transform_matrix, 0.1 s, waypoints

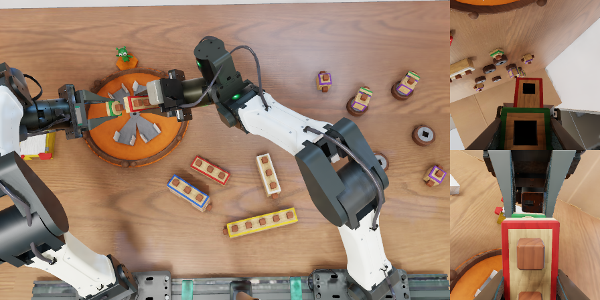R 366 199 188, -7 97 -23, 90 16 41, 31. L 356 267 182, 33 -80 -51, 91 13 38, 30. Camera 23 33 887, 32 0 -95, -1 -100 0
right matrix: -0.433 0.899 -0.068 0.366 0.177 0.159 0.971 0.199 0.884 0.409 -0.228 0.188; gripper: 0.031
left matrix: 0.237 0.914 0.329 0.356 0.591 0.133 -0.796 0.267 -0.771 0.383 -0.509 0.182; gripper: 0.030

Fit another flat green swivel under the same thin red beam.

right matrix: -0.433 0.899 -0.068 0.367 0.177 0.159 0.971 0.198 0.884 0.409 -0.228 0.188; gripper: 0.000
left matrix: 0.230 0.914 0.334 0.355 0.592 0.141 -0.793 0.257 -0.772 0.380 -0.509 0.189; gripper: 0.000
